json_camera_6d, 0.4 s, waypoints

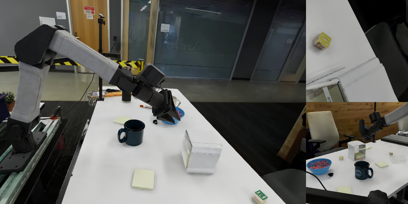R 87 70 586, 73 41 55, 69 -44 -58, 25. Camera 505, 10 -91 -41
{"arm": {"position": [0.087, 0.070, 0.586], "rotation": [-0.007, -0.798, 0.603, 0.687, -0.442, -0.577], "gripper": 0.025}}

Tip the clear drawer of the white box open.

{"arm": {"position": [0.118, 0.090, 0.594], "rotation": [-0.189, -0.704, 0.684, 0.679, -0.597, -0.428], "gripper": 0.025}}
